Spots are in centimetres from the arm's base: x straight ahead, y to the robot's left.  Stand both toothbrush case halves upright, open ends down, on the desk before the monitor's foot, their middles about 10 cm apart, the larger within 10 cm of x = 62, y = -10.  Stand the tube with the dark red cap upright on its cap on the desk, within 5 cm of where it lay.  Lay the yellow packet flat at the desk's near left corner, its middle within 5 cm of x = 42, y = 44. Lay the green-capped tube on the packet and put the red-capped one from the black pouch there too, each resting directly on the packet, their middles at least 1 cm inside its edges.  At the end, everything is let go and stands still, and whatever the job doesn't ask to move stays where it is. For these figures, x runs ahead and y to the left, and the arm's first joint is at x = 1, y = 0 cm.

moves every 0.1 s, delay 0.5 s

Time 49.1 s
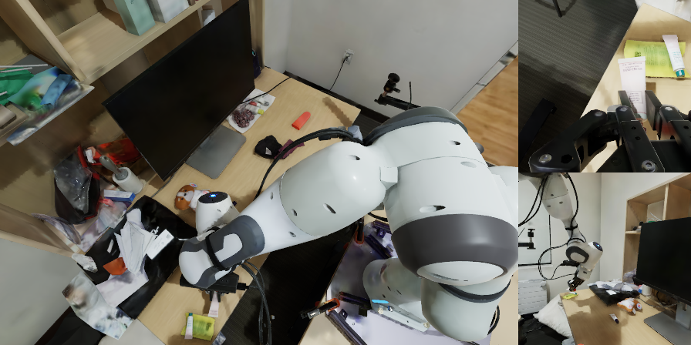C562 R464708248495581441400500509020e548569280

R485529499501498501490
R487520501
R488513502
R489507502502499502490
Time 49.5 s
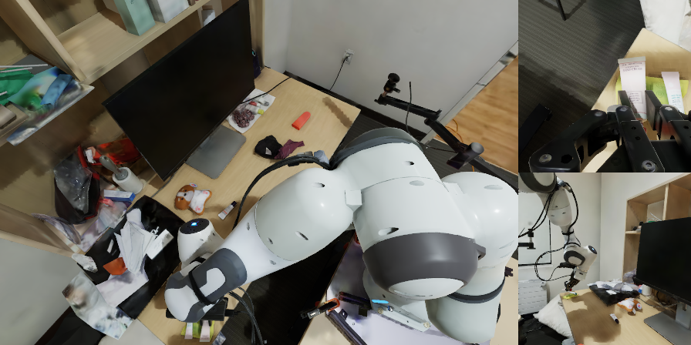C562 R459715237499581441400501502020e540576278

R489503502502499503490
R490502502502499503490
R491502502502499502490
R492502502502499502490
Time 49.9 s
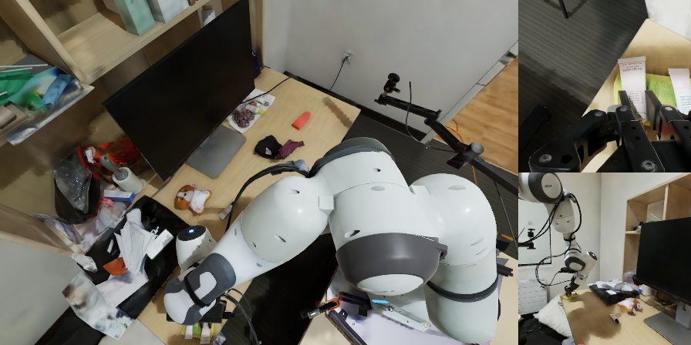C562 R458722236501581441400502502020e536581278

R493502501
R495502500
R497502499
hold
